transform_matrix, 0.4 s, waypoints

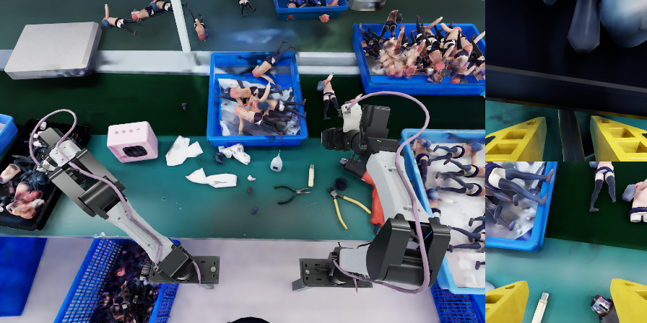R 386 -239 177, 68 13 -72, 18 -98 -1, 67. L 305 641 15, 8 39 -92, 100 3 9, 35. Camera -96 46 890, 47 2 -88, 2 -100 -1
right matrix: 0.713 0.177 0.678 0.386 0.122 -0.984 0.128 -0.239 0.690 -0.009 -0.724 0.177; gripper: 0.067
left matrix: -0.062 0.995 0.077 0.305 0.921 0.028 0.389 0.641 0.385 0.095 -0.918 0.015; gripper: 0.035

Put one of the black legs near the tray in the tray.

right matrix: 0.713 0.177 0.678 0.386 0.123 -0.984 0.128 -0.239 0.690 -0.007 -0.724 0.177
left matrix: -0.061 0.995 0.080 0.306 0.920 0.025 0.392 0.642 0.388 0.098 -0.917 0.016; gripper: 0.030
